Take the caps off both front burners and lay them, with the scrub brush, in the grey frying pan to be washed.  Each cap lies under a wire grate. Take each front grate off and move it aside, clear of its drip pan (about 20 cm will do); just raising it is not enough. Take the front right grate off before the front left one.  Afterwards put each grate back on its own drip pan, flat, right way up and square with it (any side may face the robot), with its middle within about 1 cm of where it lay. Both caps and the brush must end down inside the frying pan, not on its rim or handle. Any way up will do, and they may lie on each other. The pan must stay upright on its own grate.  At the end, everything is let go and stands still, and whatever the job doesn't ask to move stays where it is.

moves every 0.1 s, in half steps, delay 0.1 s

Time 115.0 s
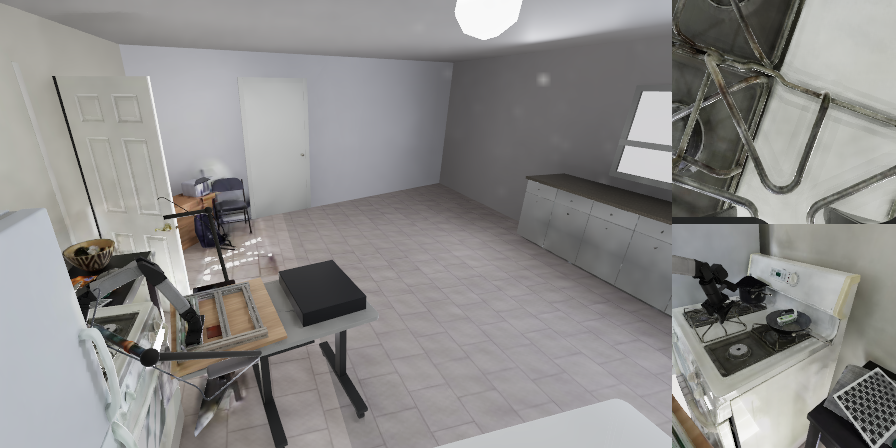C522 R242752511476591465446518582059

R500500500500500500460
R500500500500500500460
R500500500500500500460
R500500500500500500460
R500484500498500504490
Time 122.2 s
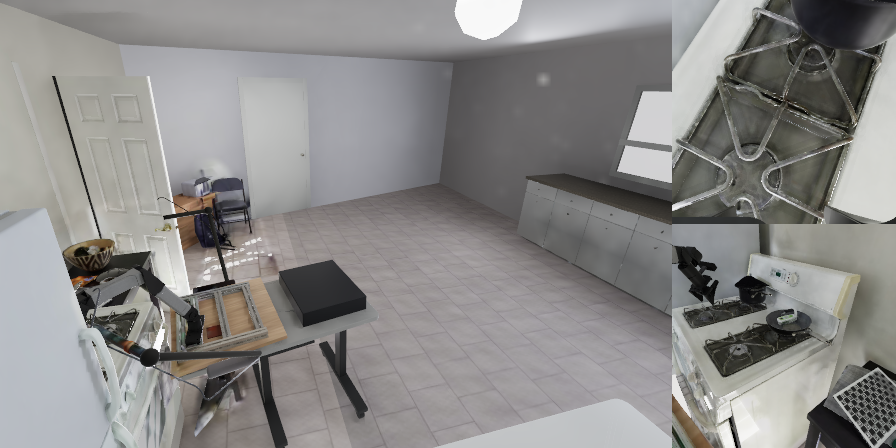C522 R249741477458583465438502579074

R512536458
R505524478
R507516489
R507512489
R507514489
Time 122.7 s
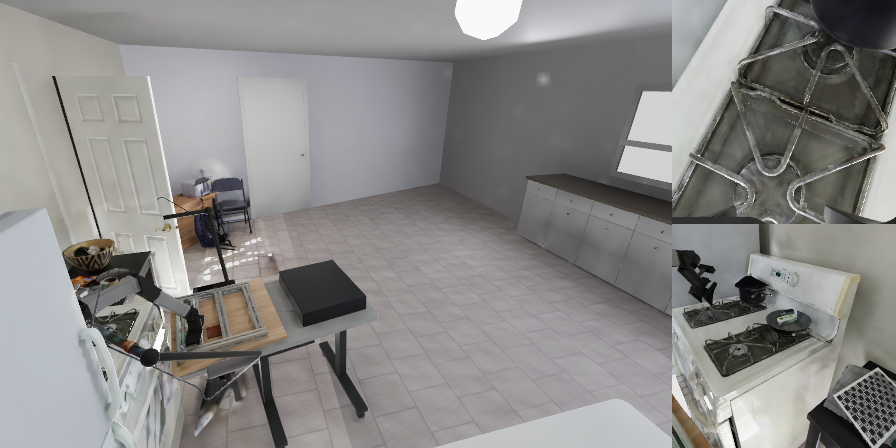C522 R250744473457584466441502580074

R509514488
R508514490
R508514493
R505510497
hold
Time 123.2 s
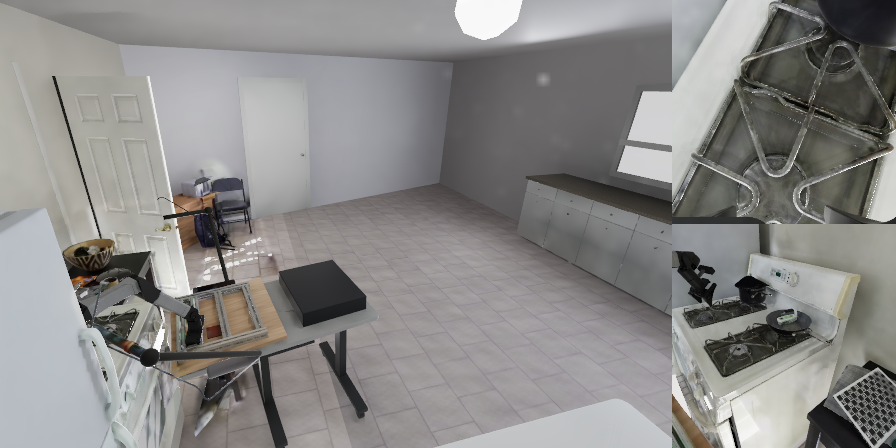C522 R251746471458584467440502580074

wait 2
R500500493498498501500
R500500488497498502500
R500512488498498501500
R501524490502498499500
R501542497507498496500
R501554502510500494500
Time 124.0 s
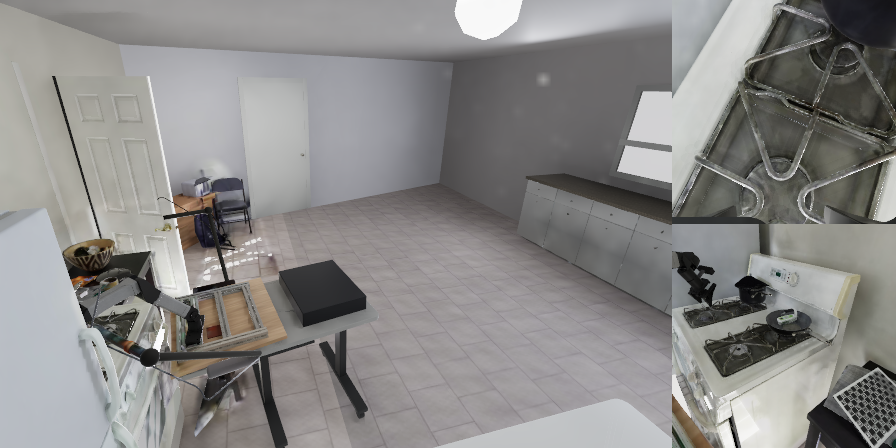C522 R251747470457584466440502580074

R502554503512500493500
R503548505510500494500
R502534503507500496500
R501522502
R500512500
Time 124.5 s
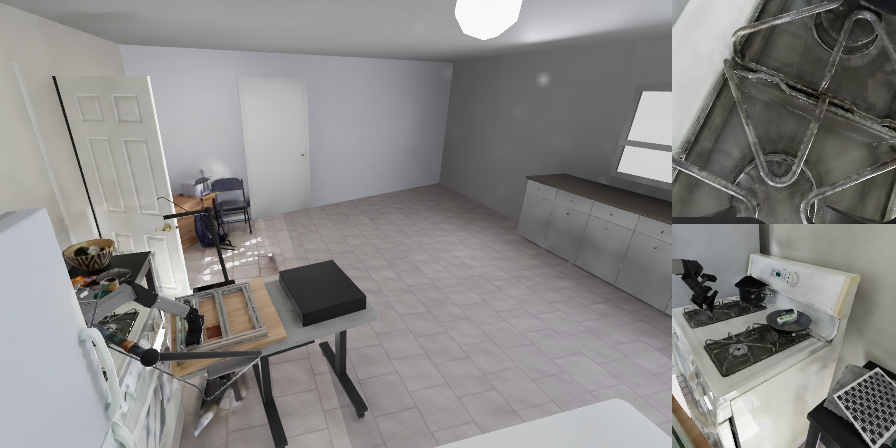C522 R251756471461587471440499580074

R499510498
R498510497
R496508493498500501500
R497504495
R498502497
hold
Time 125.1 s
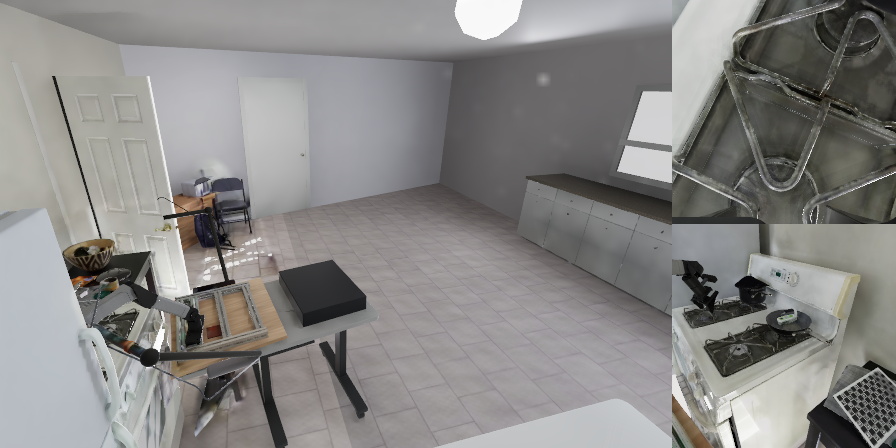C522 R251756470460587471440500580074

R500504500
R500504500
R501504502
R502506503
R502506503
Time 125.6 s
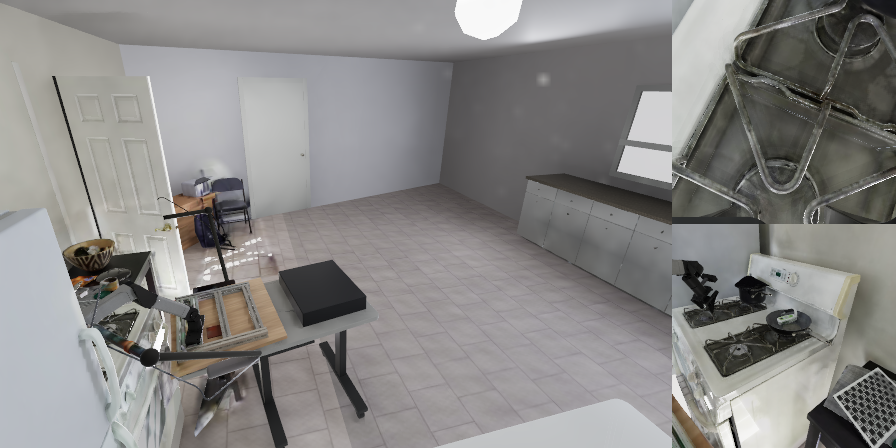C522 R250756469460587470440500580074

R502506503
R502502503
hold
hold
hold
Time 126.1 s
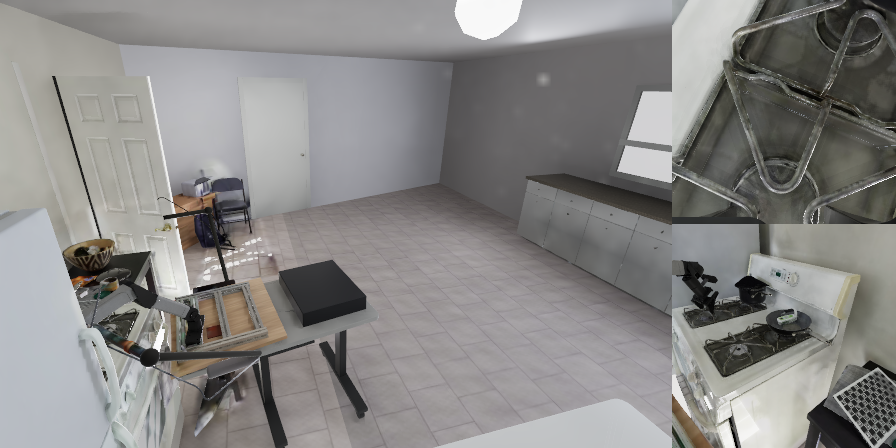C522 R251757470460587471440500580074

hold
hold
R500498500500500500460
R500498500500500500460
R503498501500498500460
R503498501499498498460
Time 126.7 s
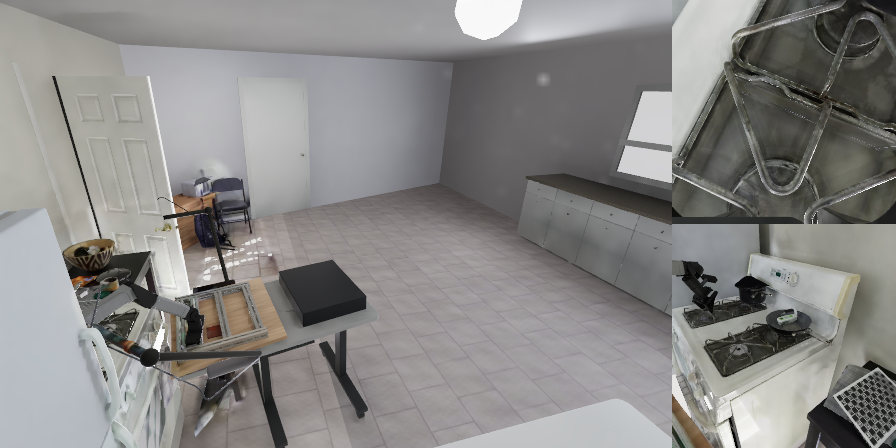C522 R250757470459587471440499580058

R503498501499498498460
R503498501499498498460
R501484502498500501490
R501468502495500503490
R499448503491500505490
R500430504490500506490
R499404522490500506490
R495380538490500506490
R486372569492500510490
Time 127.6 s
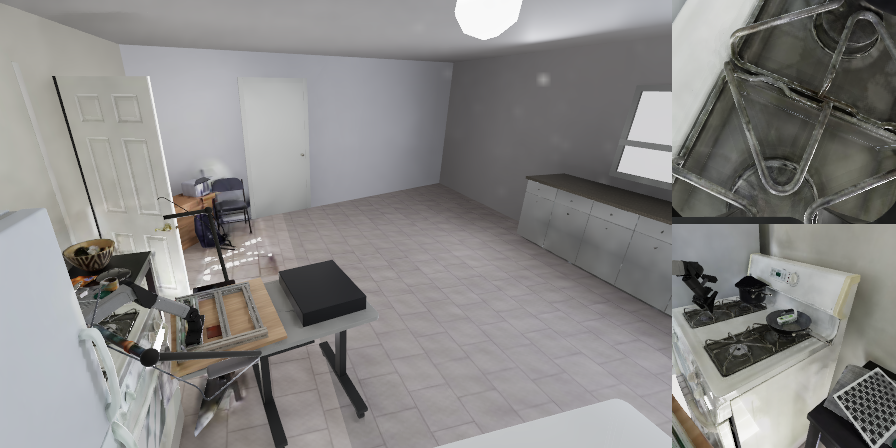C522 R250756472460588473442498581057

R479370590493496511460
R476386608497492514460
R465402609498492515460
R451416616500496519460
R442424621502498522490
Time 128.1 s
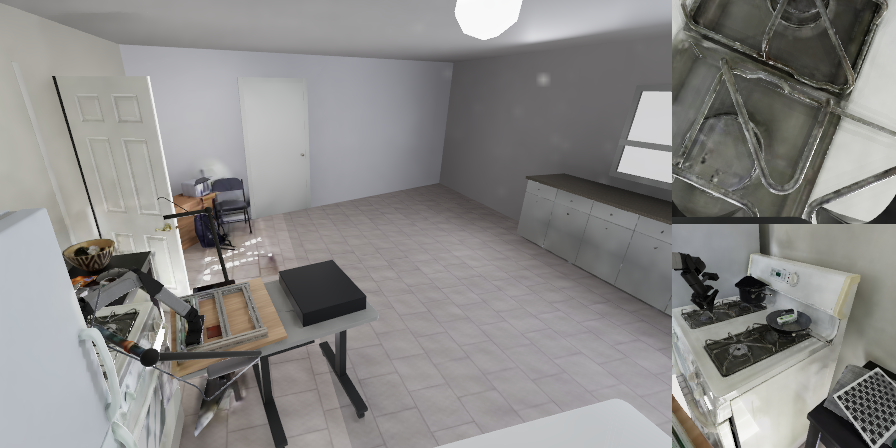C522 R250749494464591480440494580055

R442426621504496523490
R445424619504494523490
R447426614505494525490
R448432611505494525490
R453448577503494521490
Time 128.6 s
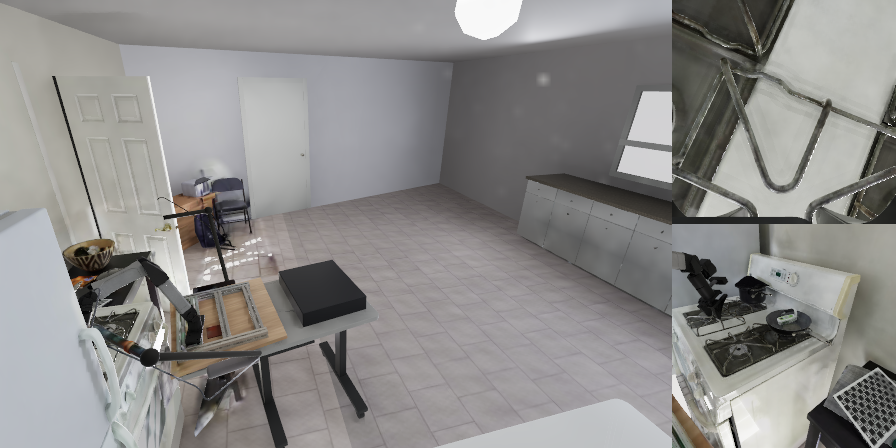C522 R243748519463592489440486579055

R461466547501494518490
R469472519499494517490
R475474508498496515490
R478472502495498515490
R480476502495498515490
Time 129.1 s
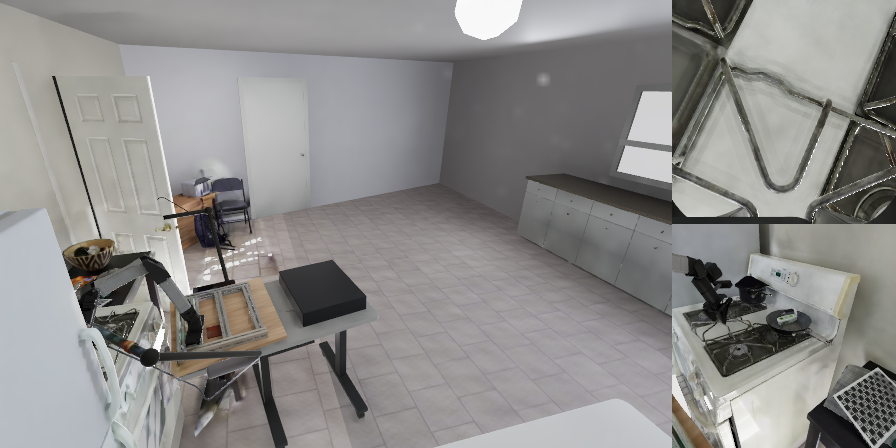C522 R240750524462592490439484577055

R481480507497500514490
R483484510501500513490
R484484512501500513490
R482482513503502512490
R480482514504502511490
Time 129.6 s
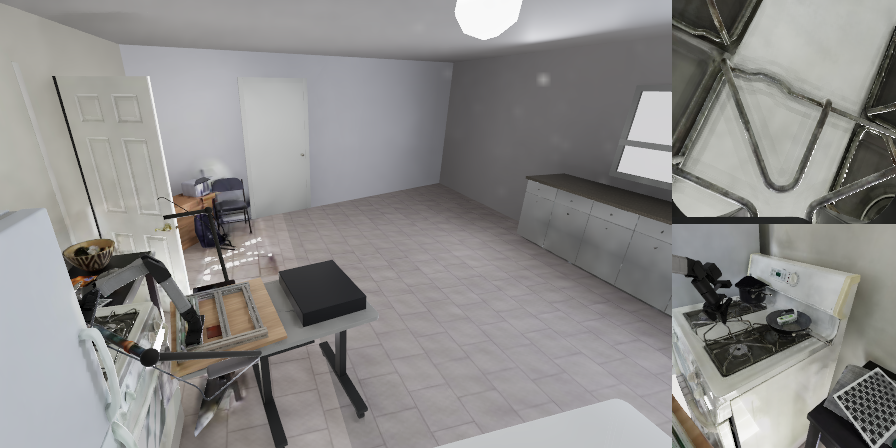C522 R240751523461591486439485578055

R480482514504502511490
R480482514504502511490
R480482514504502511490
R482482513504502511490
R483484510504502511490
R485484509504500511490
R487484510503500510490
R492486510504500507490
R497490507
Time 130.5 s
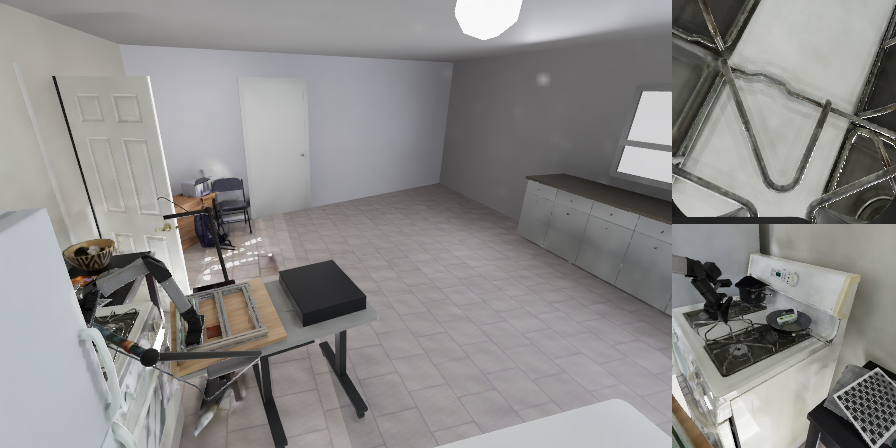C522 R238750525457589489440480577055

R502492499
R507494491493498497490
R509494488491500496490
R507494489491500496490
R507494489491500496490
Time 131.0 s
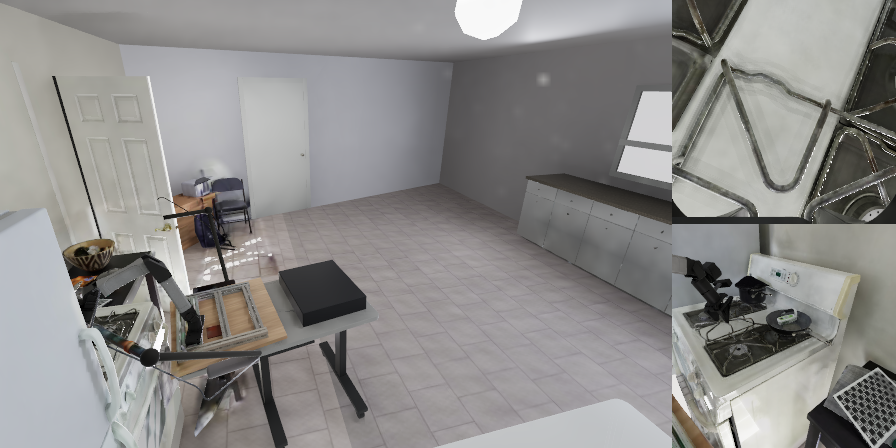C522 R237750526455589492440477576055

R507494489491500496520
R505494490492500498520
R505494490495500499519
R505504492
R501522495503502493500
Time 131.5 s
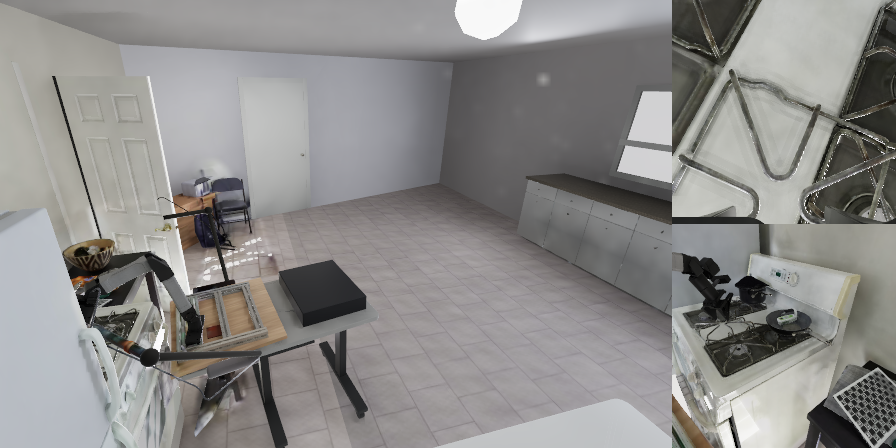C522 R237745525454588487440480577075

R499528498505502492500
R497526499504502495500
R500498496500500500500
R503470493495500508500
R510440473495488515495
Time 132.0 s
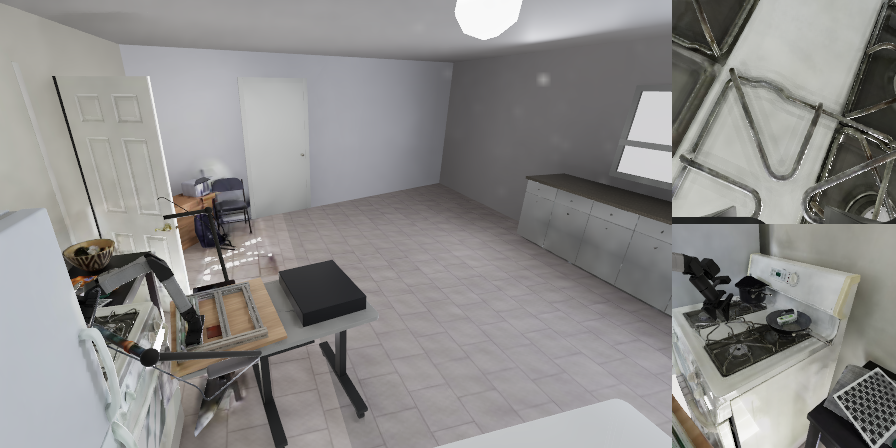C522 R238746525455588487440481578074

R515416451498474520495
R522418417510444524493
R524432397521420527495
R527466397533406524492
R523498402544402523500
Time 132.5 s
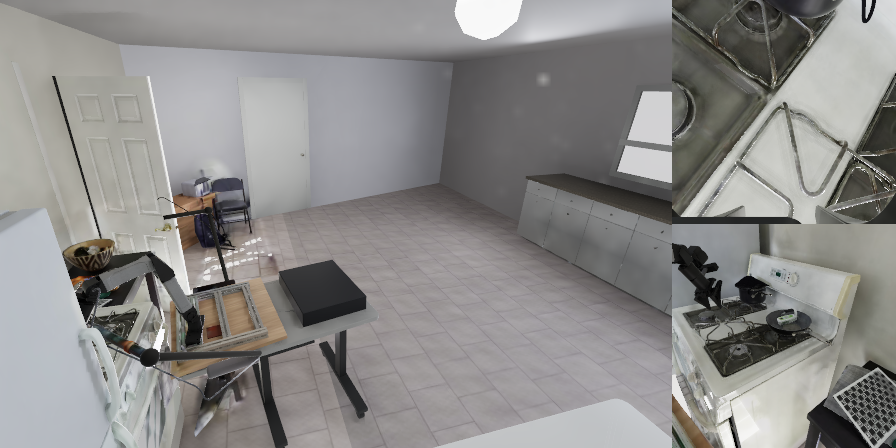C522 R243734507452583473421471553061

R520526404550400521492
R520532404552396520500
R520532397548394522494
R520530390545392524500
R521538392542396524500
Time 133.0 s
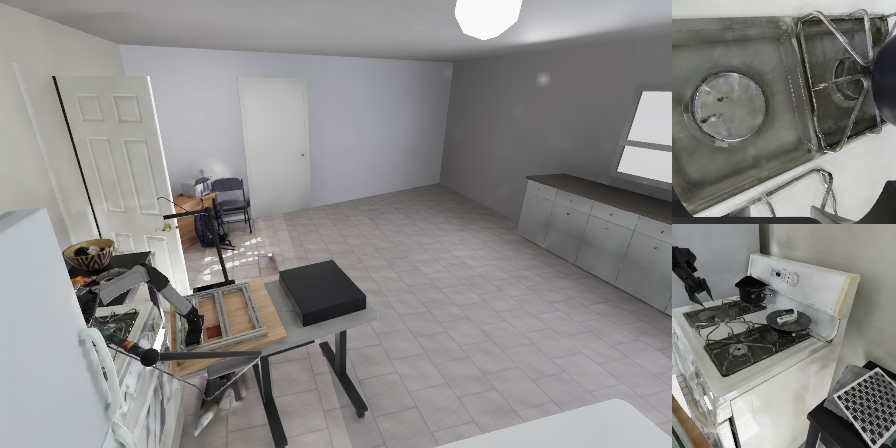C522 R248739486461587469411456487050

R524550392543400521500
R519550412535416516500
R515544428530430515500
R508524458518454510500
R502508476510472508500
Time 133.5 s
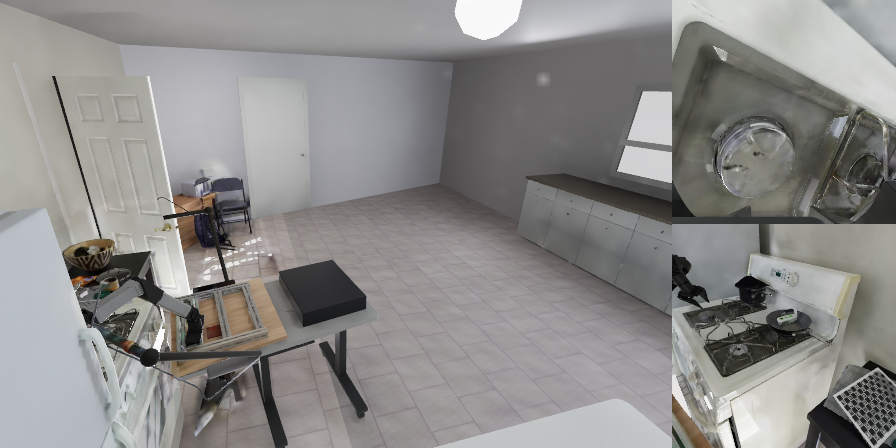C522 R252748470470590470433457440050

R502502487506482506500
R501502490505488504500
R502506492504490502500
R504506491504492502500
R503510493503494501500
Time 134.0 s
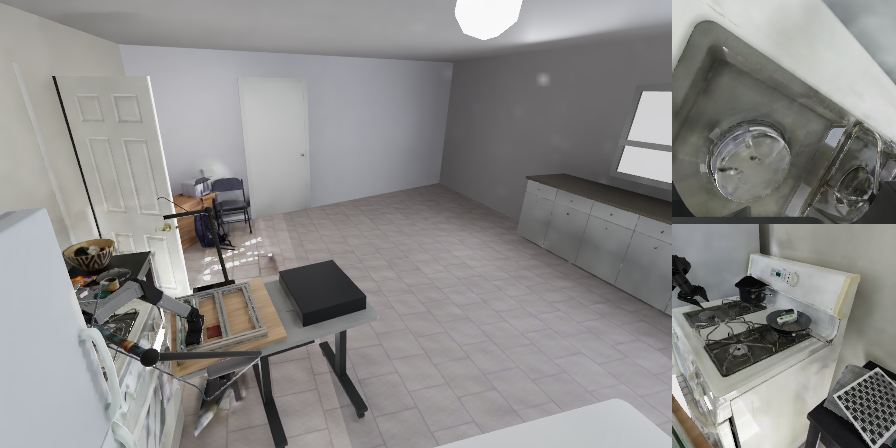C522 R251747469469590469437456436050

R504508495
R503506498
R502504499
hold
hold
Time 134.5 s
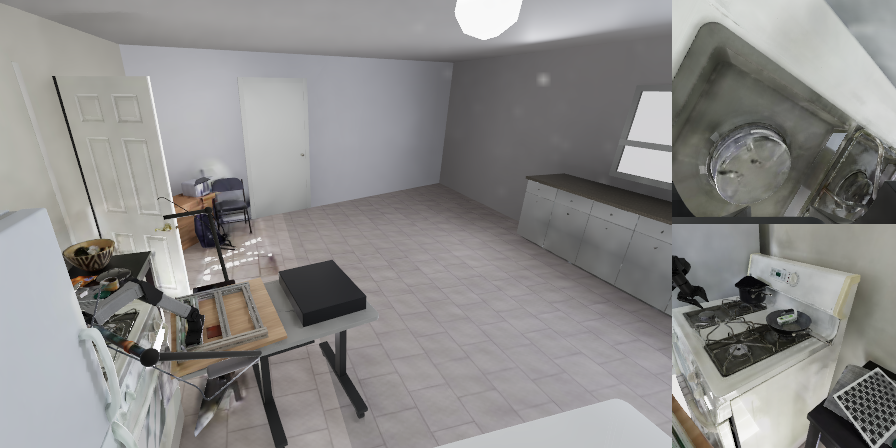C522 R252748469470590469439457434050

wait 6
R501504502
R501504502
R501504502
R501504502
hold
hold
hold
R491508489498500504500
R480512479494500506500
R468520466492500510500
R458524462489500513500
R450522460489502516500
R447518466490502518500
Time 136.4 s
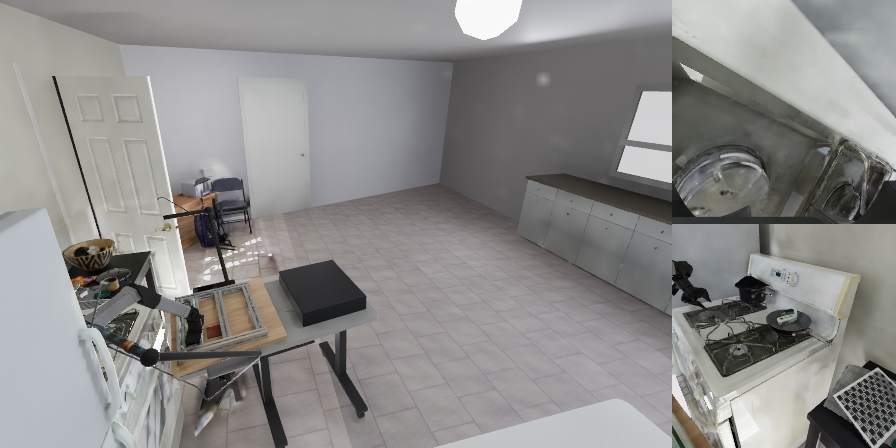C522 R247753459465585460442447439050

R453516479493502516500
R457514486497502514500
R467512499501502509500
R471512506503504505500
R477506512503504505500
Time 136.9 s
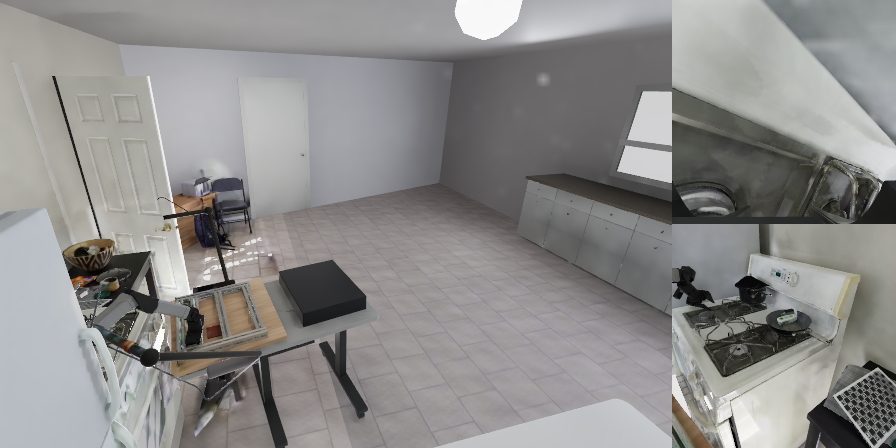C522 R243757453462581455445441440050

R478496513503504505500
R484492519504504502500
R489494525507504500500
R492494530509504499500
R495492531510504497500
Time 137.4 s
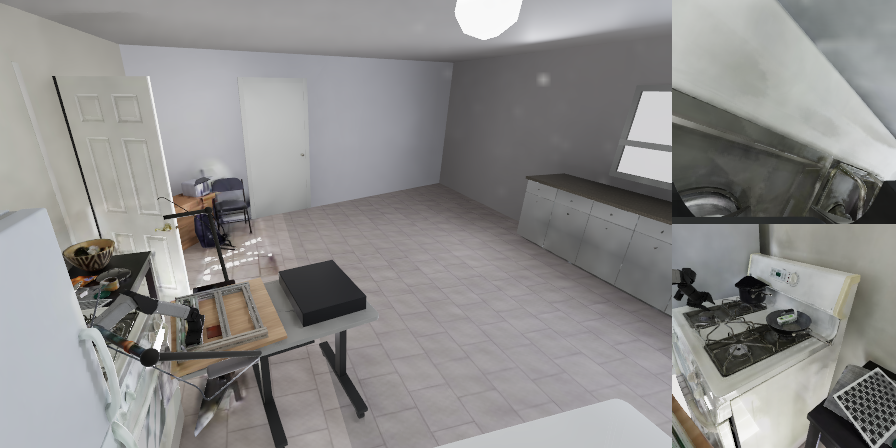C522 R243759454462582457445442440049

R500490535511504496500
R502486534509504495500
R504484535508504493500
R509484539509506492500
R511484542511506491500
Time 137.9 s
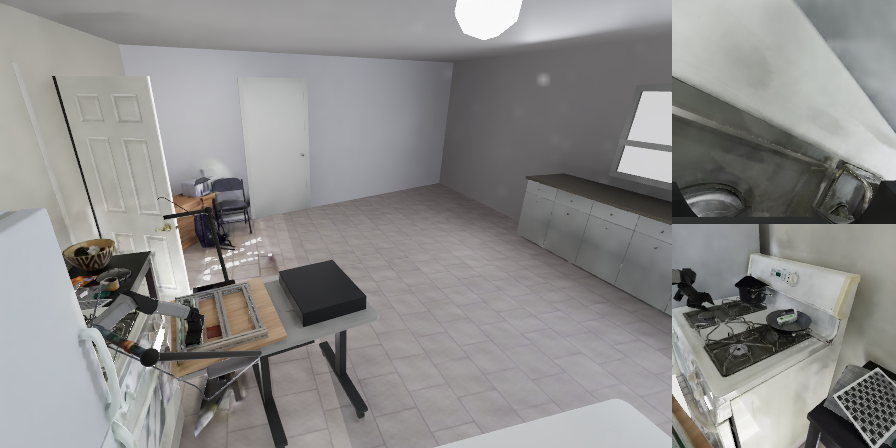C522 R244760455463583458446444437047

R513484546512508488500
R511484545510510489500
R509486546509512492500
R504484542508512493500
R499480540506512494500
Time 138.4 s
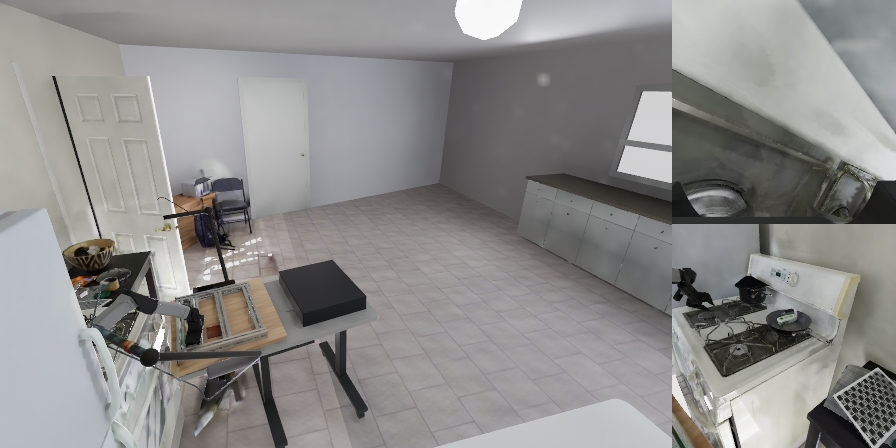C522 R244759455464584459446445436046

R498468539503512498500
R497454534500512500500
R499442538500512500500
R499428540498512501500
R504416546497512502500
R510408552495512503500
R521410562496512505500
R524414551489510509500
R537424557486508511500
R549432562484506512500
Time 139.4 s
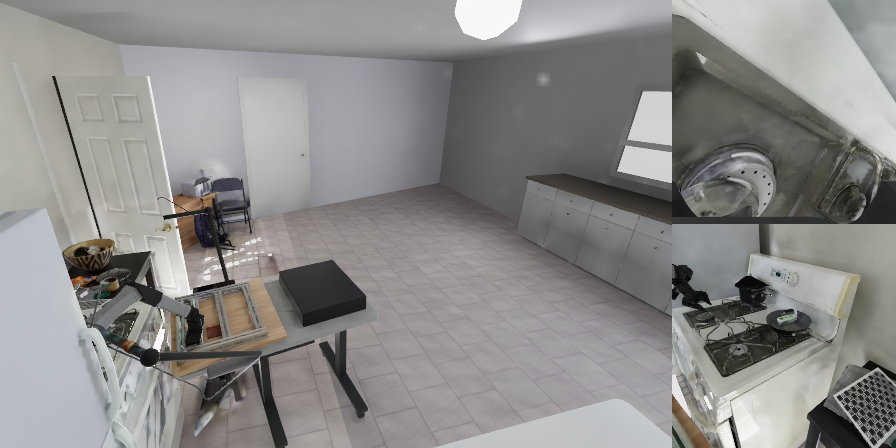C522 R250754465464585462444448436048

R553448569486506511500
R553464569486506511500
R541478561487506510500
R533488555492506510500
R518482538491506508500
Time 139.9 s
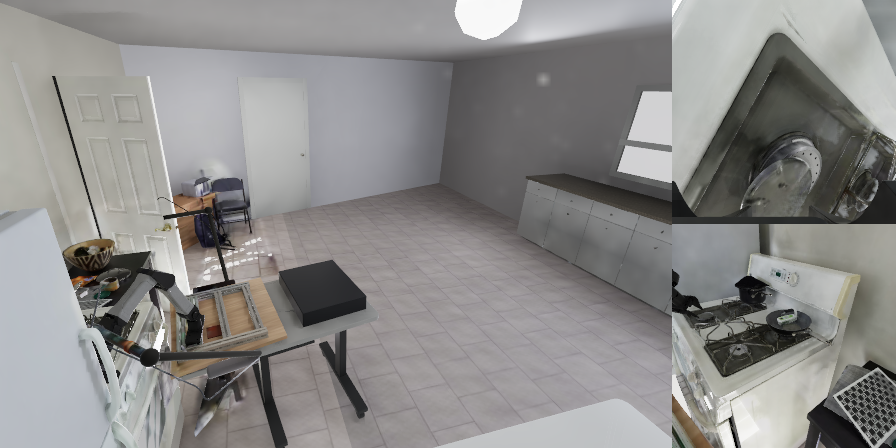C522 R261756476462582458446443438048

R509472527491506508500
R499456514491506508500
R495448508488506507500
R493446504488506507500
R493448504488506507500
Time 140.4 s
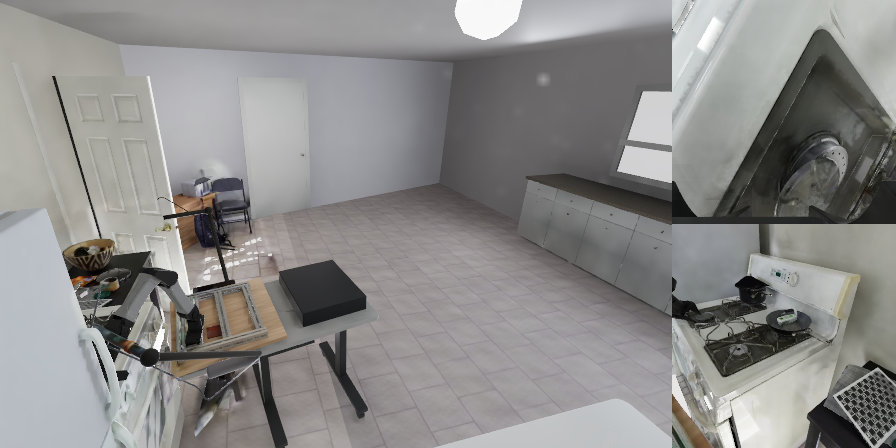C522 R264760480461583459446444438048

R493450504490506506500
R493450504490506506500
R495456503490504506500
R497472502495502503500
R499492503
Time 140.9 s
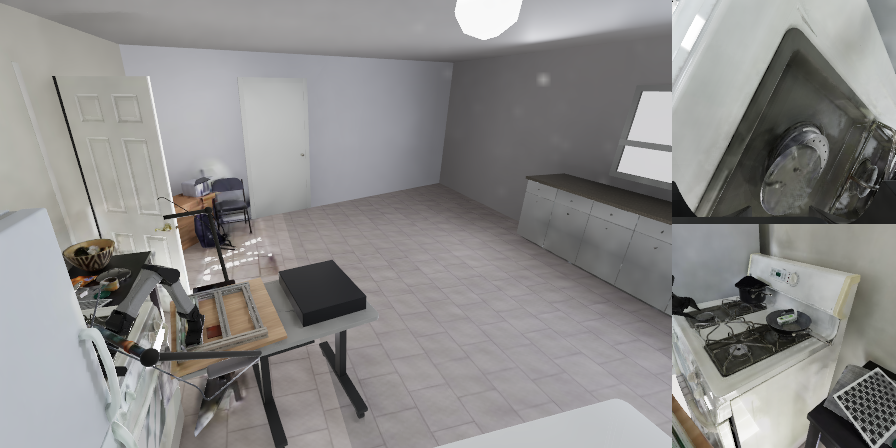C522 R263753480458579456446439442048

R499504503
R500506500
R500506500
R500504500
R500504500
hold
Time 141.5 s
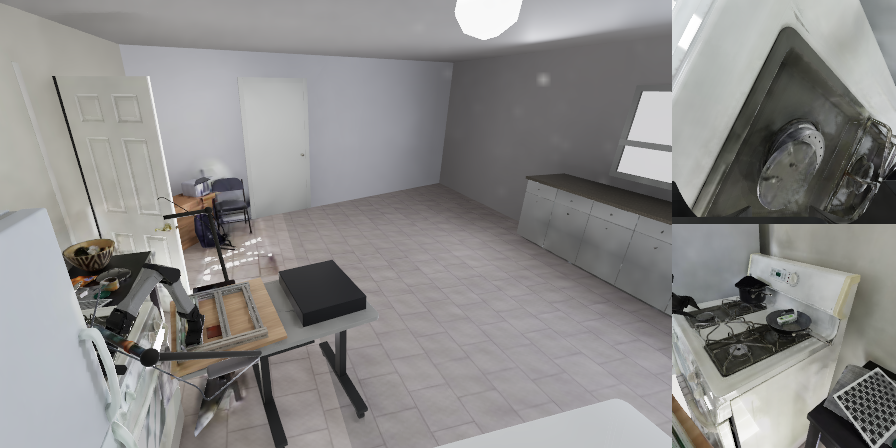C522 R263753481458579456446439442048

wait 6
R498516504503500498500
R497530507508500493500
R493542504508500493500
R492552498508500493500
R489552490504500495500
R485548486
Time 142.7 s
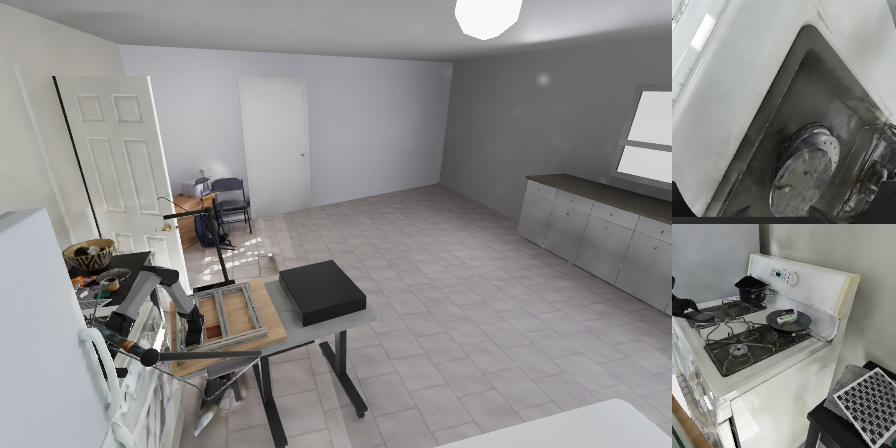C522 R264759481460582459445443439048

R482536485
R479526489497500499500
R475516485495500503500
R474514480493500504500
R478512487496500505500
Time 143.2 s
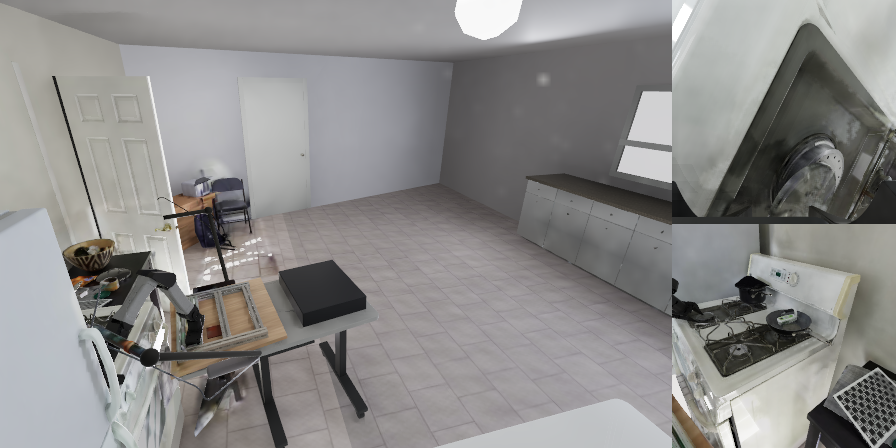C522 R261762477459580456445440442048

R480510491
R484508496
R485508498
R485506498
R485504498
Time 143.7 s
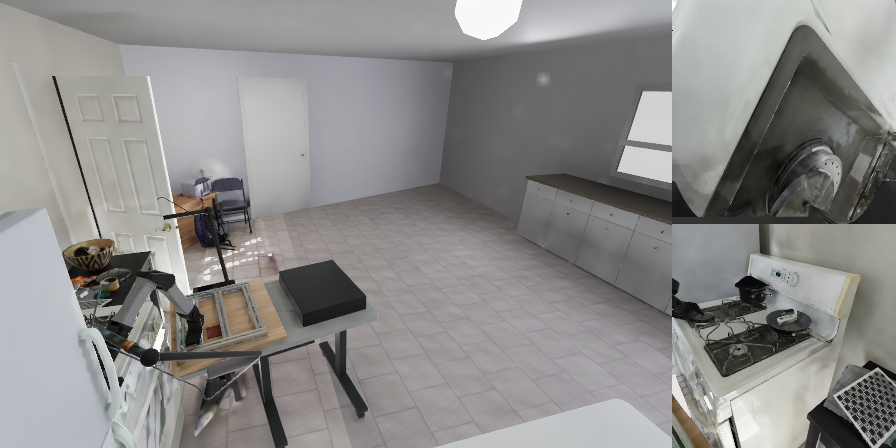C522 R260763476458579456446439442048

R486504499
R488504500
R494504501
R497504502
R498504501
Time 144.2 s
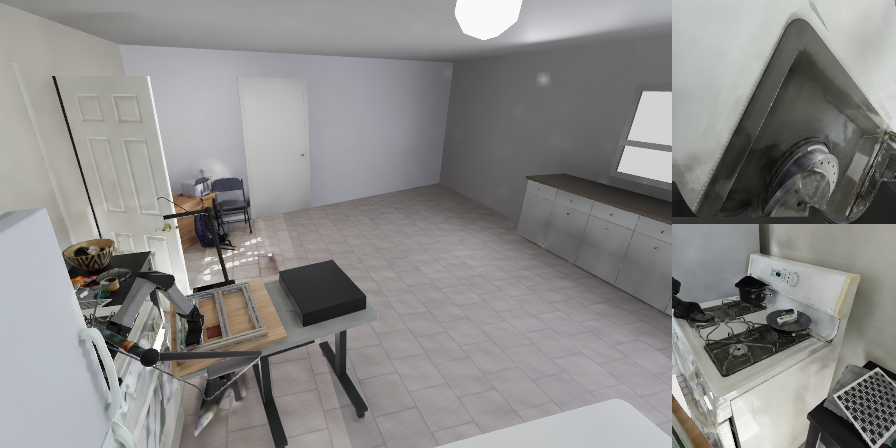C522 R259763476458579455447438442048

R498504501500500500460
R498504501500500500460
R503506505501500497465
R507512508502500496471
R508512505502498496471
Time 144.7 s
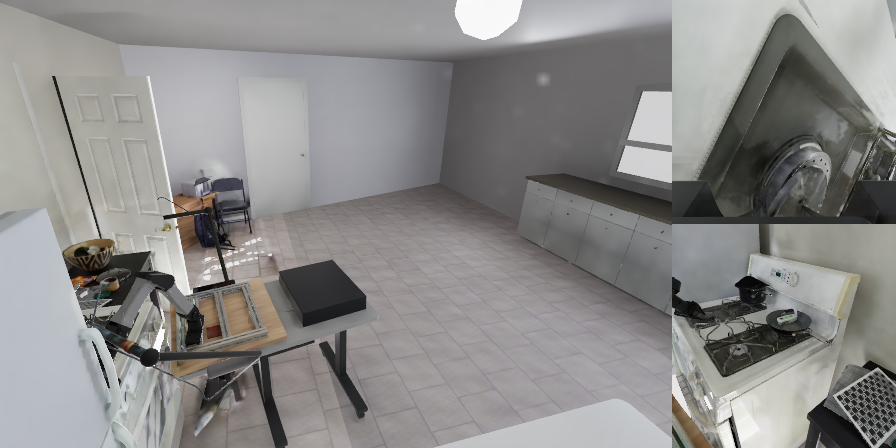C522 R258762475456577455448437443030

R508512505501498495471
R504494502497498499490
R502474499493498504490
R498452497489498509490
R497430495484498512490
R496414493481498516490
R495400491478498518474
R497412495483498515482
R508444505490498506491
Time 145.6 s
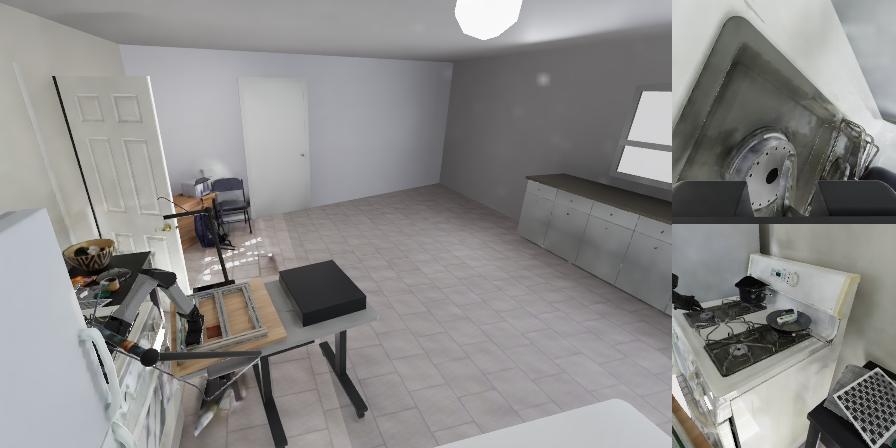C522 R255751473450569448454428449006

R510464505495498503495
R510466505494500501495
R510466505494500501495
R510466505494500501495
R510466505494500501495
R510466505494500501495
R510470505
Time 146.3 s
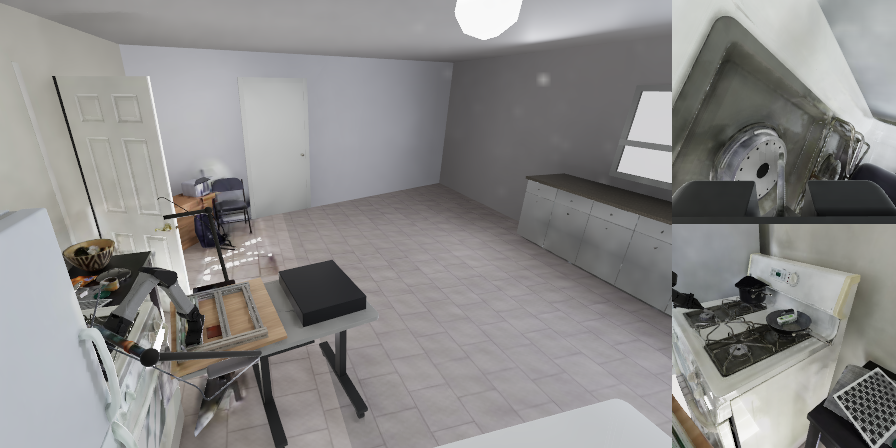C522 R255750474450569449454428448005

R509470499492500502496
R507478500
R504492502
R504504502
R504510502
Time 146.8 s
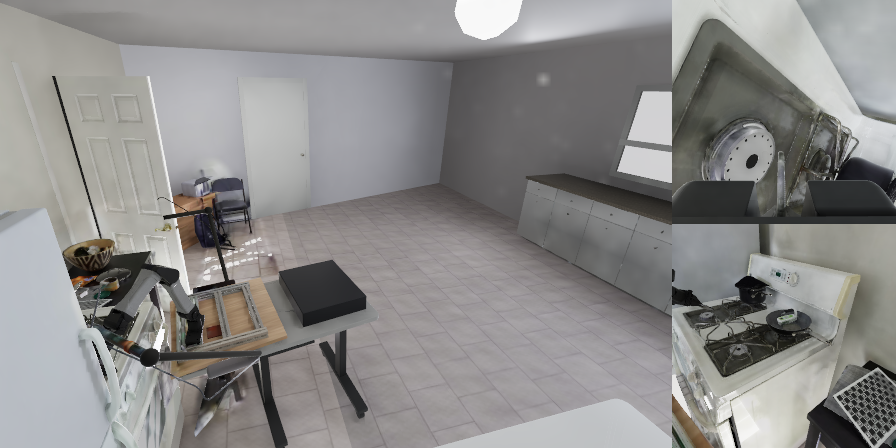C522 R256746474449567446455426451005

R502506499
R501502497
hold
hold
hold
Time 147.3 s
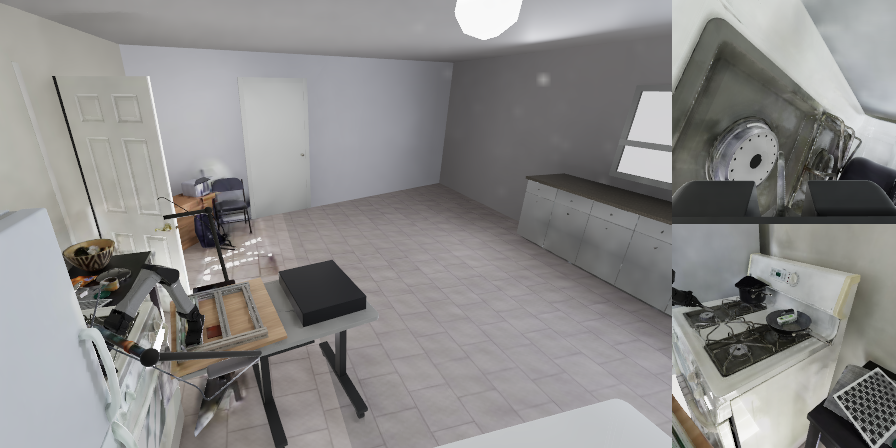C522 R256746474449567447454426451005

hold
R500474500
R499446503
R485416525498508504496
R464378540486516508496
R441372573482528513496
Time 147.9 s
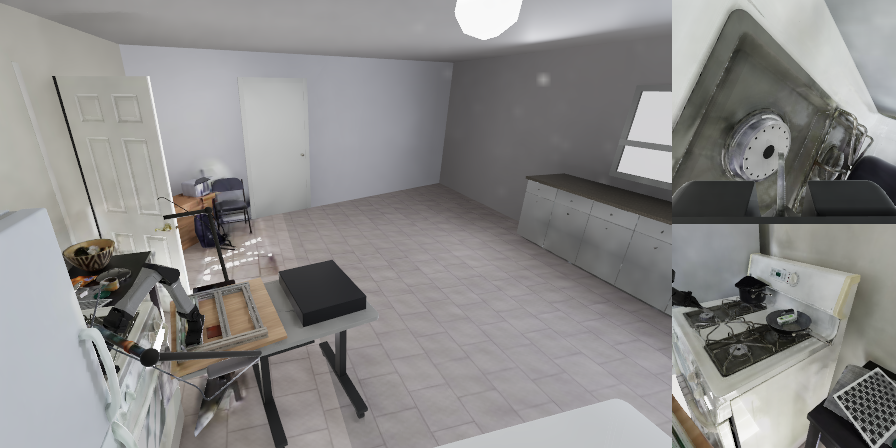C522 R257743479449571451452430447005

R425386601480538514496
R414414621487542513496
R419444633493540509496
R426474633499536505496
R429490631502532503496
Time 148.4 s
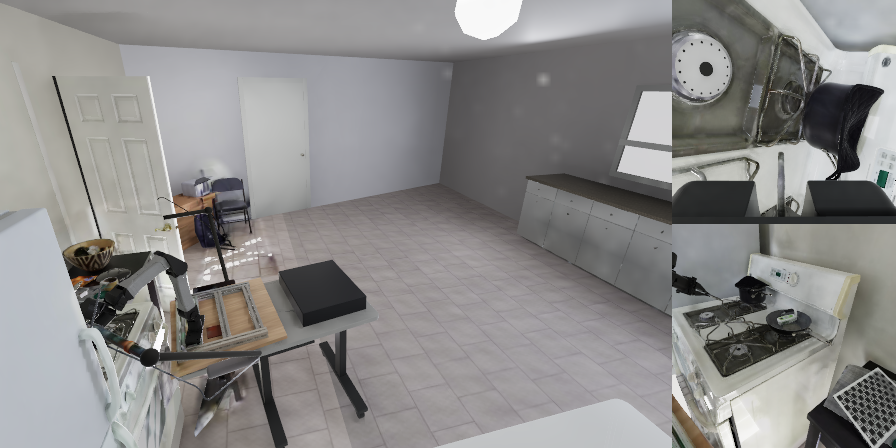C522 R241725501432561459448420468005

R430496624503526501496
R429492619501522502496
R431490614501518502496
R433492606501512502496
R435496602501510502496
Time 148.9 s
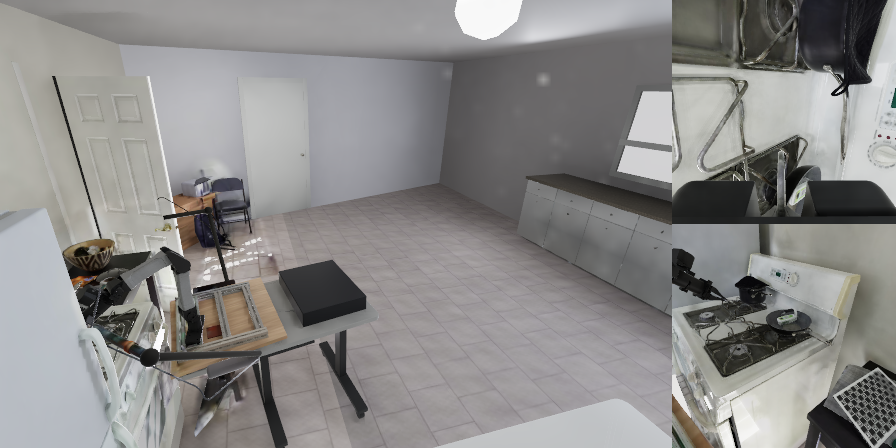C522 R226724526424560474444420480005

R434498600501508502496
R435498602503508501496
R434498600503508501496
R430498598503506501496
R426498594501506502496
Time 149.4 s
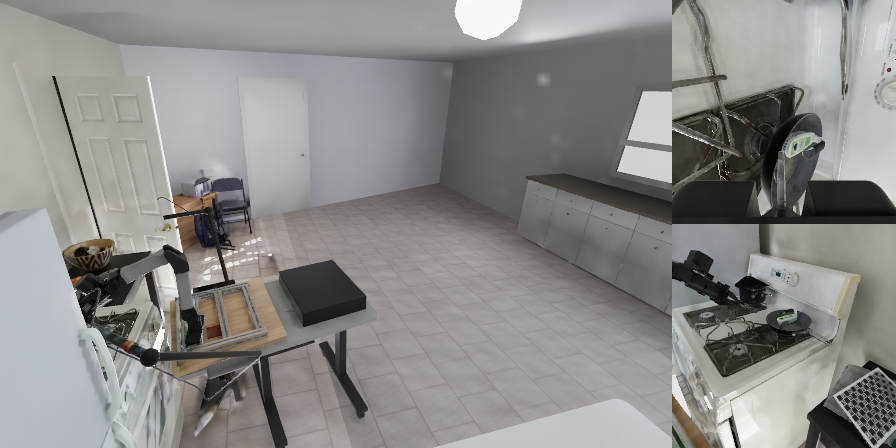C522 R213723550420558484443419489005

R408500581502504499496
R393500567502502496496
R379496543501498495496
R373498525502494492496
R374506508502492492496
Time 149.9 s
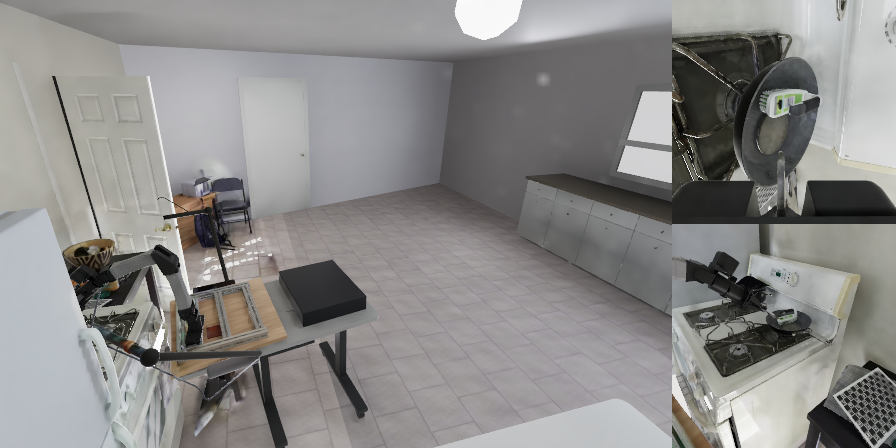C522 R196723565421561492440420493005

R377514501500492493496
R398534498500492493496
R417548498500492493496
R439562499502494492496
R448566499502494492496
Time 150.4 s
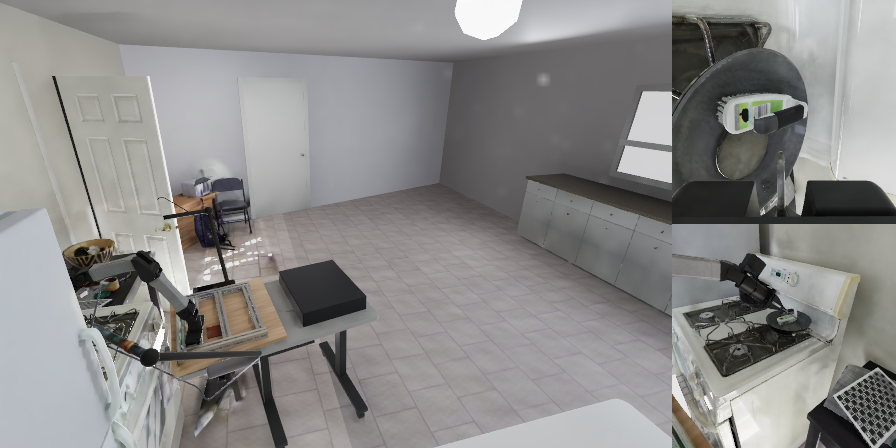C522 R176729565424564491436424492005

R453560500501494495496
R454554502501494497496
R463532504
R472516508
R476506507
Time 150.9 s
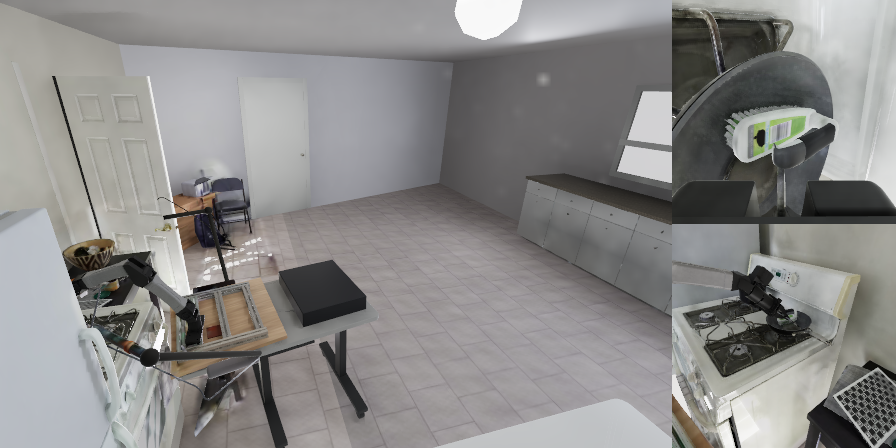C522 R172739563427567490433426491005

R479502508
R479504508
R481506507
R484508508
R490510503
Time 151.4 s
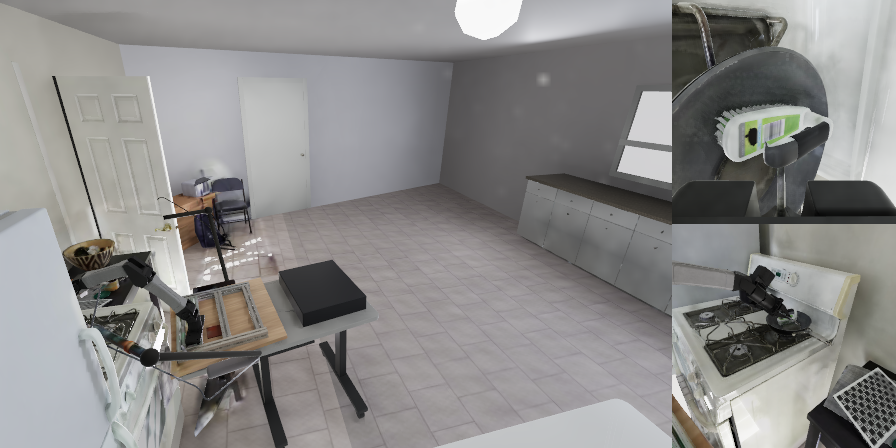C522 R170738565426566490434425490005

R497508499
R498502497
hold
hold
hold
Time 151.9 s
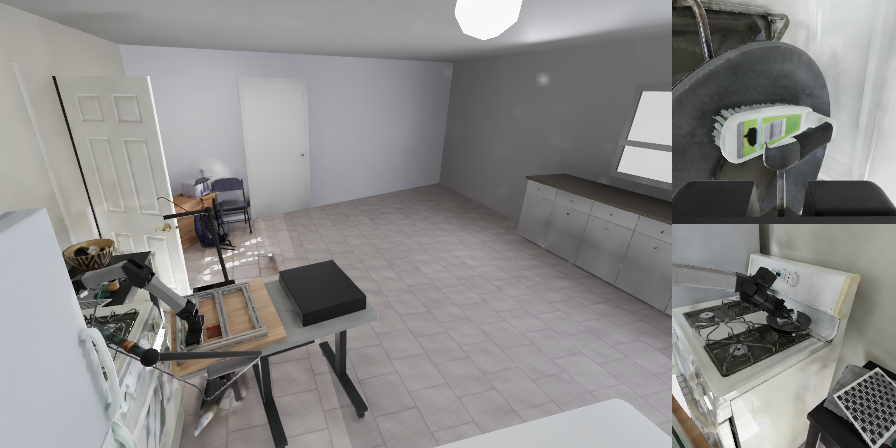C522 R169738565426566489434425490005

hold
hold
R502502499499502498540
R502502499499502498540
R502502499501502497534
R504508500501502497512
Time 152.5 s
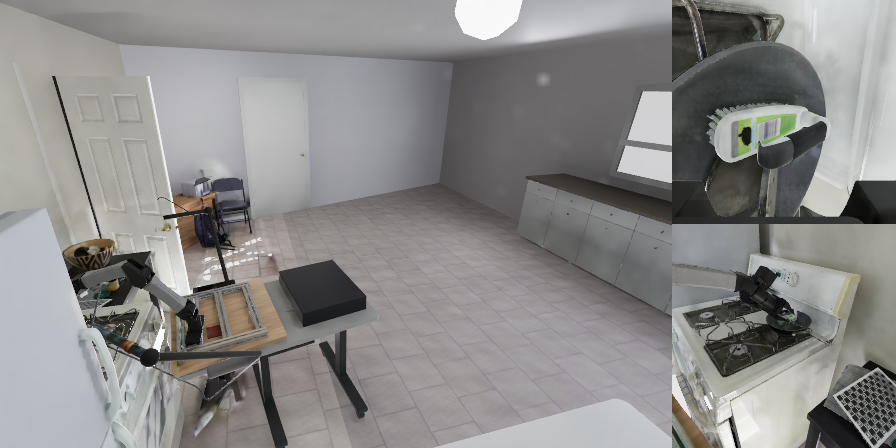C522 R169738564426566489435425490041

R503510501
R503510501
R503510501
R503510501
R504510502
